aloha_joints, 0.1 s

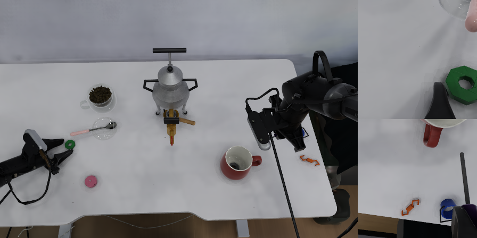R joints 11 100 -55 -13 46 -83, 305 -276 216, 9 -14 -99, 97 25 5, 11. L joints 39 159 -68 86 -62 -2, 373 355 14, 59 -65 -48, -74 -67 1, 44. Camera -1 0 850, 49 -2 -87, -4 -100 1
[0.681, 2.778, -1.186, 1.500, -1.083, -0.038, 0.44, 0.186, 1.748, -0.953, -0.224, 0.807, -1.447, 0.11]

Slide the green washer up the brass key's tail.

[0.639, 2.796, -1.204, 1.451, -1.077, -0.029, 0.46, 0.186, 1.748, -0.953, -0.224, 0.807, -1.447, 0.00]
